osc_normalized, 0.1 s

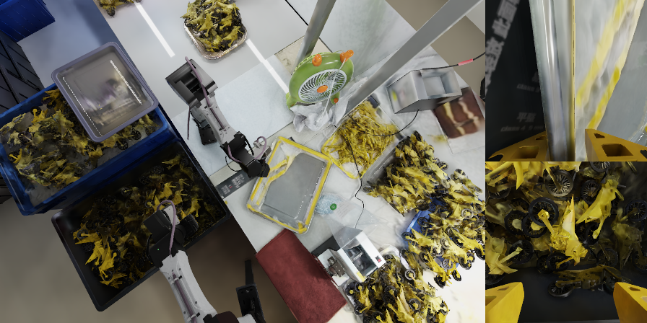R -174 -9 74, -5 16 -99, 95 32 1, 63. L 189 117 26, 50 -40 -77, 60 -48 64, 19. Camera 71 20 955, 5 18 -98, 97 -26 0

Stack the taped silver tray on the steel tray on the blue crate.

[0.023, -0.052, 0.042, 0.017, 0.009, 0.003, -0.36, -0.001, 0.001, -0.004, -0.002, 0.008, 0.002, 1.00]
